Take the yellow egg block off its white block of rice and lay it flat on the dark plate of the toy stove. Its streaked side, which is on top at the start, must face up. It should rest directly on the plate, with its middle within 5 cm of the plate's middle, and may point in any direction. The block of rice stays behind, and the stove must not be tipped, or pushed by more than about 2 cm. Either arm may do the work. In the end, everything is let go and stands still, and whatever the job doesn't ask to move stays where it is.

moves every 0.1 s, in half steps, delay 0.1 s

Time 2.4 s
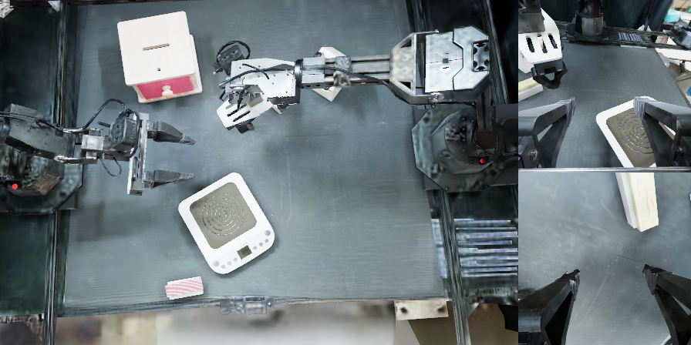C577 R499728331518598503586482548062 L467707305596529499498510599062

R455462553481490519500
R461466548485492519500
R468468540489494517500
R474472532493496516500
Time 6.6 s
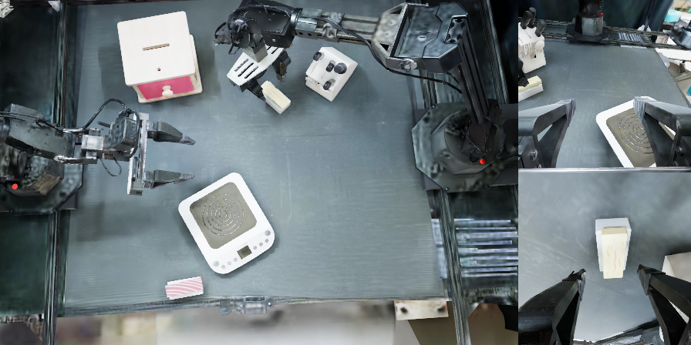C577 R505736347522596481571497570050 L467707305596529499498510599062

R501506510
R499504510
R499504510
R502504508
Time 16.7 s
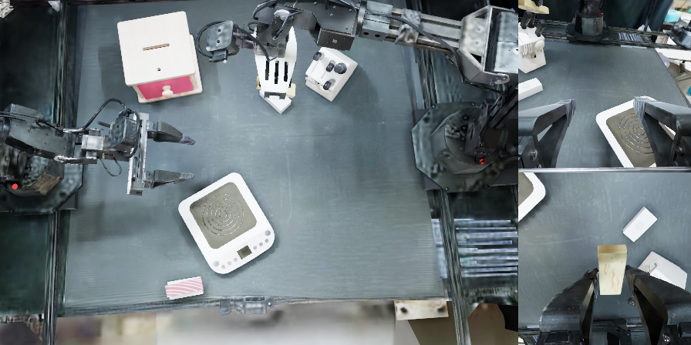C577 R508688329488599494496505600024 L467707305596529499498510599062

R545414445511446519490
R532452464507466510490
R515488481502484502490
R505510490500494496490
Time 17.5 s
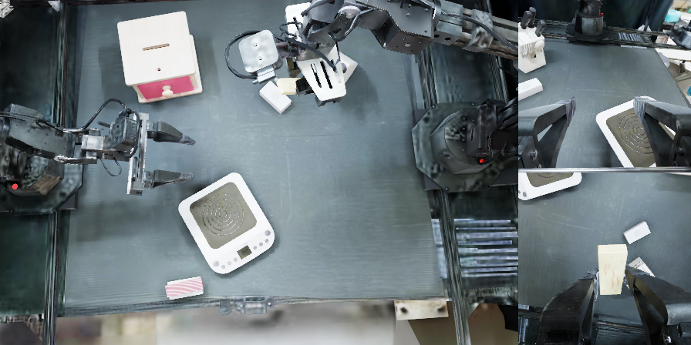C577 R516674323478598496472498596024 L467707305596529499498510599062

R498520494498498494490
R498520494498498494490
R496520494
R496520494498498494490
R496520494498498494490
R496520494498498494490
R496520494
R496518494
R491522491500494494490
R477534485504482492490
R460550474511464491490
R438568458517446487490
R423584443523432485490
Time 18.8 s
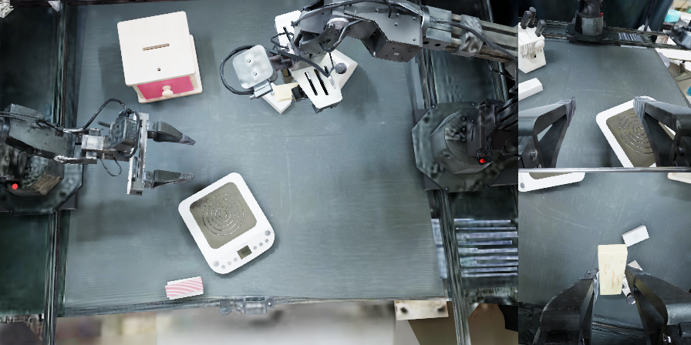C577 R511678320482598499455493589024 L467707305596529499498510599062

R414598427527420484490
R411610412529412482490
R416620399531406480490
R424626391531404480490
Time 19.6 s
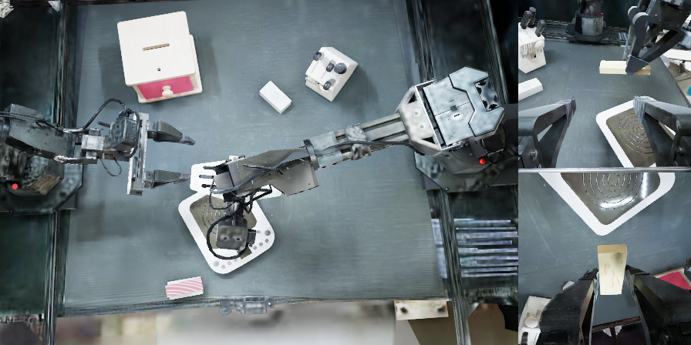C577 R488713291489597521401490495024 L467707305596529499498510599062

R484584427521448487490
R491558449513466491490
R495536476506484494490
R499526490504494496490
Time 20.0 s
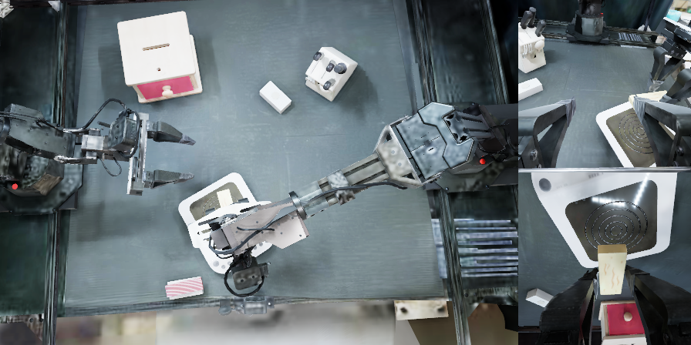C577 R485721281488596527404496471024 L467707305596529499498510599062

R502520496
R502518496
R504518494
R504518492
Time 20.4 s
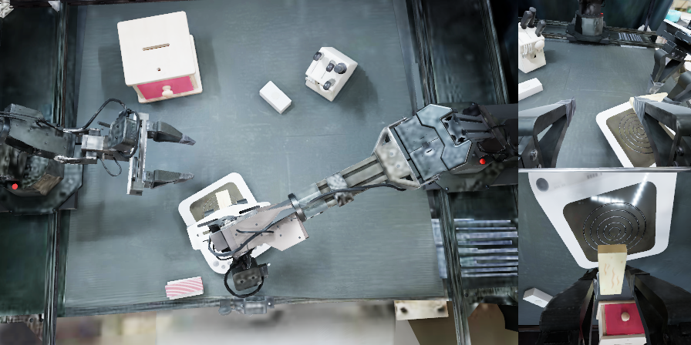C577 R485721282487595527405496471024 L467707305596529499498510599062

R504518494
R504518492
R504518492
R504520494
R504518494
R504520494500496496490
R504518494
R504518496
R506518496502498494490
R506518494502498494490
R506532498502498494490
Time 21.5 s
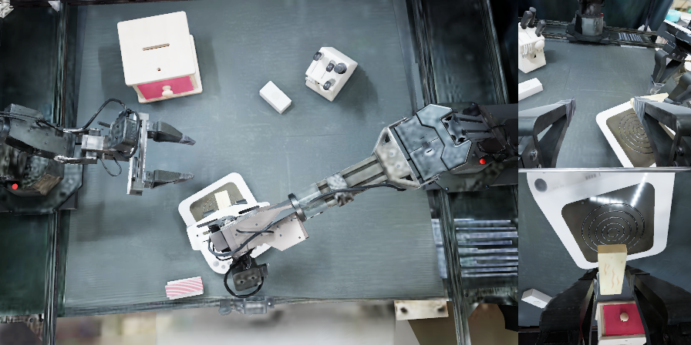C577 R485721282487595527405496470025 L467707305596529499498510599062

R504542498502498494490
R506544498502498492490
R510550501503498490490
R510554501502498492490
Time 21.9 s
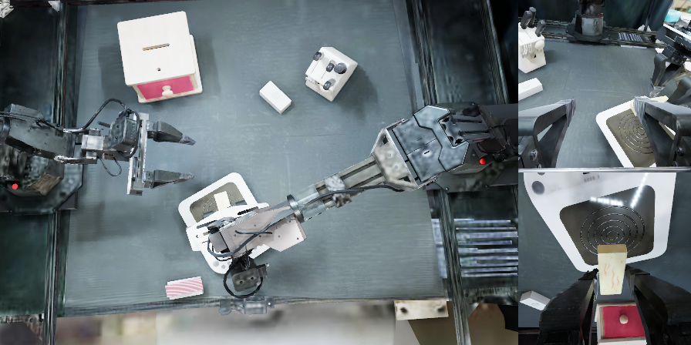C577 R484724281487595527405496470025 L467707305596529499498510599062

R510556503502498492490
R510550503502498492490
R510550503504500492490
R510548501502500492490
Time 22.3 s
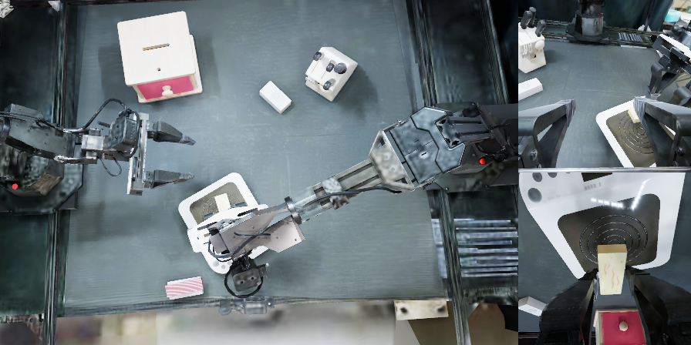C577 R484728281488596527405496469025 L467707305596529499498510599062

R512550503502500492490
R512550503502500492490
R510544503502500492490
R510542503502500492490
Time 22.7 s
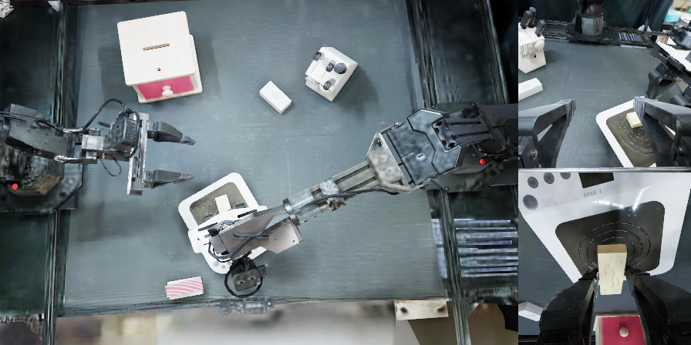C577 R484731281488596527405497469025 L467707305596529499498510599062

R512540505502500492490
R510536503502500494490
R512538503502500494490
R512538503502500494490
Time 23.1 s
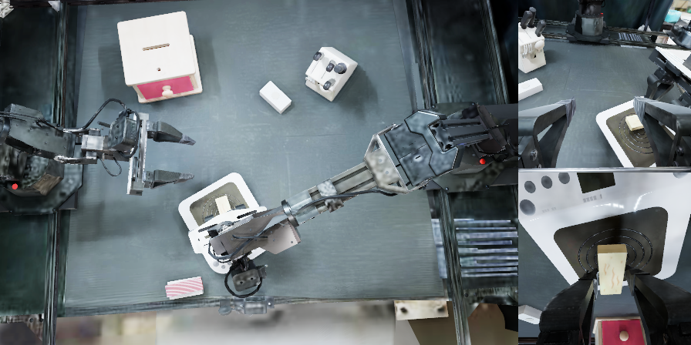C577 R484733281488596527405497469025 L467707305596529499498510599062

R512540503504500492490
R512538505504502492490
R510538505502500494490
R510534503
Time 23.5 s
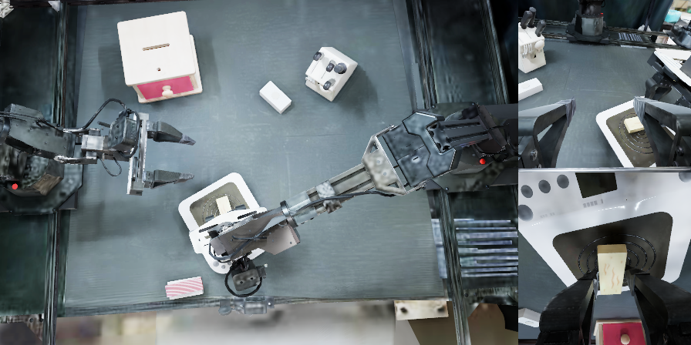C577 R484736281489596527405498469025 L467707305596529499498510599062

R510536505502500494490
R512536503502500494490
R514536503502500494490
R512538503502500494490
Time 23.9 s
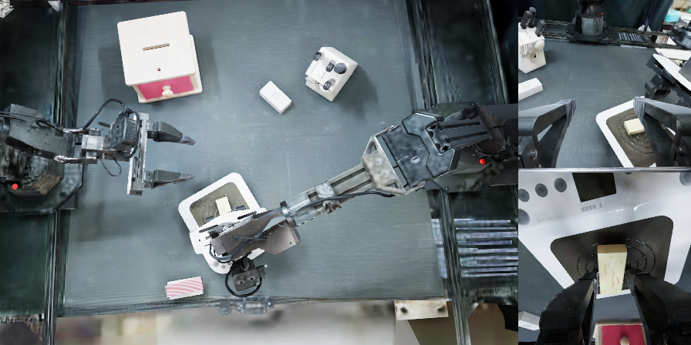C577 R484737281488596527405497469025 L467707305596529499498510599062

R512536503502500494490
R512532505502500492490
R512530505502500492490
R512528505502500494490
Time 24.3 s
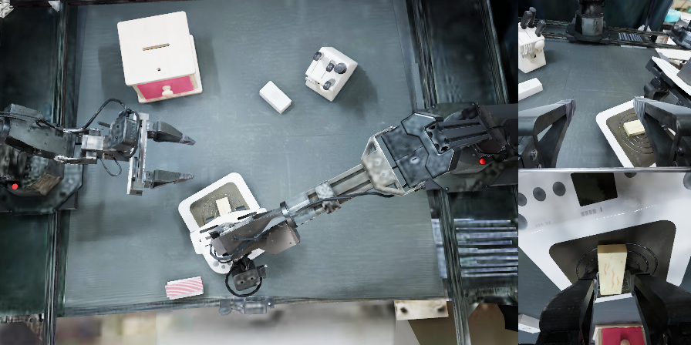C577 R484738281488596527405497469025 L467707305596529499498510599062

R512528501502500494490
R514528503502500492490
R512528503502500492490
R512526503504500494490
R512528503502500494490
R512528505502500492490
R514526503502500492490
R512528503502500492490
R512526501502500494490
R512526503502500494490
R510514503502500494525
R512504505502500492525
R510498503502500494521
R506492500
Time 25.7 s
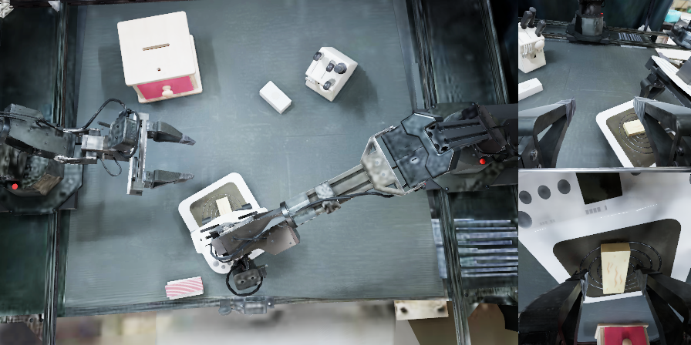C577 R485738282490595528405499469048 L467707305596529499498510599062

R504490498
R502478498
R502468498
R500460498
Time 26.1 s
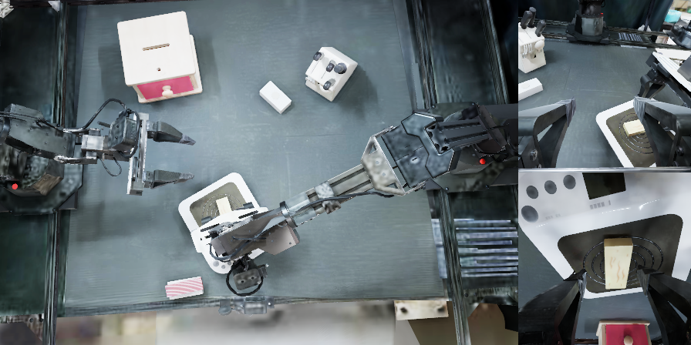C577 R486735282491595529405500470049 L467707305596529499498510599062

R500462496
R500462498
R500462498
R500462498
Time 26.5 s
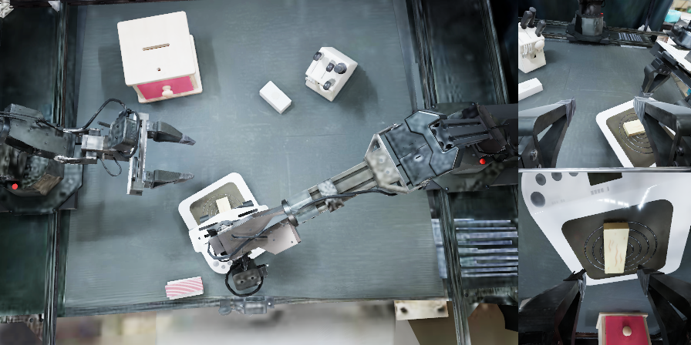C577 R485729282491595529405500469049 L467707305596529499498510599062

R500472498
R502484498
R502492496
R500494498
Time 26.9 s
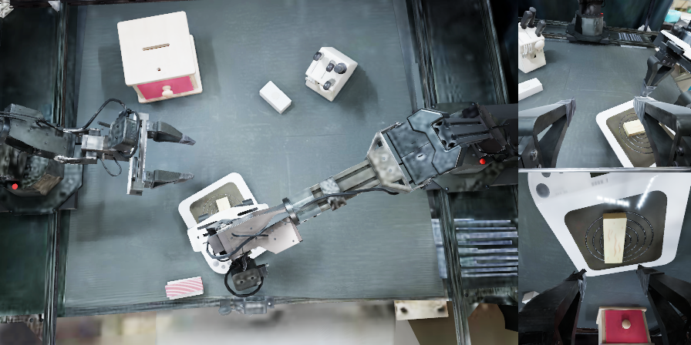C577 R485726282491595529405500470049 L467707305596529499498510599062

R500496498
hold
R502498496
R502496498
R500496498
hold
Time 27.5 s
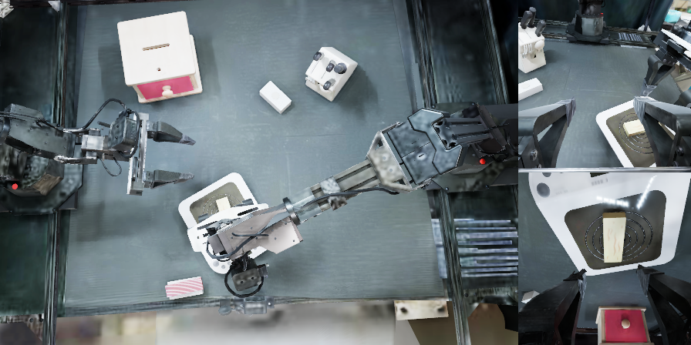C577 R485725282491595529405500469049 L467707305596529499498510599062

hold
hold
hold
hold
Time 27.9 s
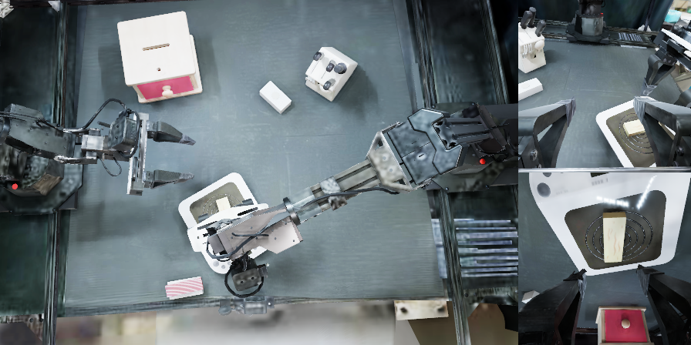C577 R485725282491595529405500469049 L467707305596529499498510599062

hold
hold
hold
hold
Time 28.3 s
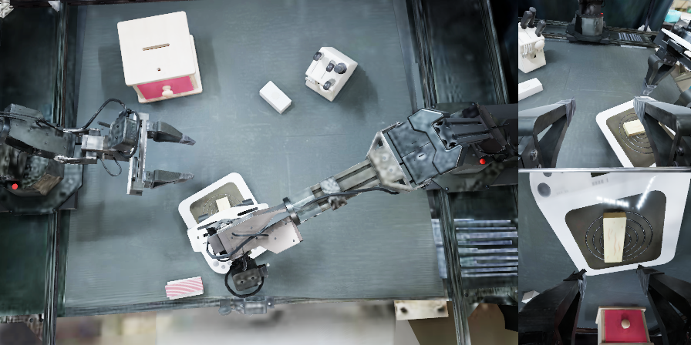C577 R485725282491595528405500469049 L467707305596529499498510599062

hold
hold
hold
hold
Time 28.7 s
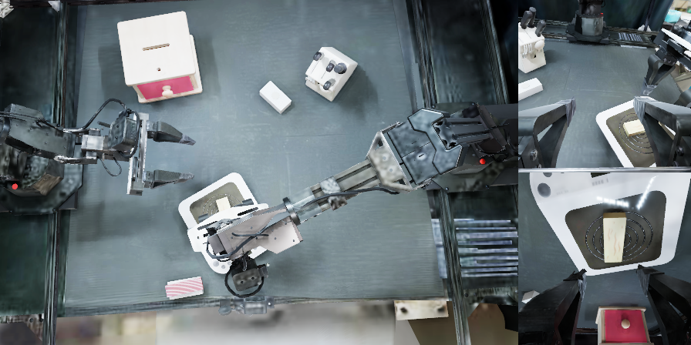C577 R485725282491595528405500469049 L467707305596529499498510599062

done
